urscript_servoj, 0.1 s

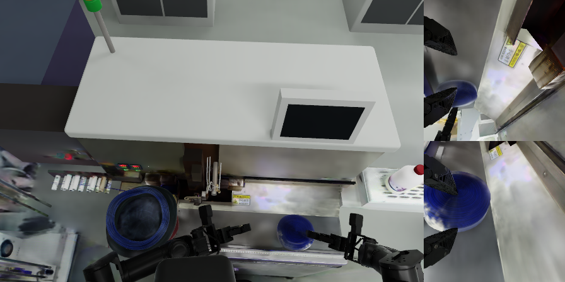R joints -48 -72 113 -66 -113 6 40, 303 -464 42, 42 52 -75, -6 -81 -59, 61. L joints -24 22 -73 -90 99 6 22, 330 -179 86, 34 -73 -59, -4 -64 77, 61. Camera 75 -40 1342, 47 -1 -88, -2 -100 -1
servoj([-0.8416, -1.2642, 1.9651, -1.1440, -1.9749, 0.1101, 0.7049]) # right
rq_move(90) # right
servoj([-0.4164, 0.3771, -1.2753, -1.5687, 1.7235, 0.0971, 0.3851]) # left
rq_move(92) # left

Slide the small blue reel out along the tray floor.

servoj([-0.8377, -1.2558, 1.9604, -1.1601, -1.9903, 0.1083, 0.7165]) # right
rq_move(94) # right
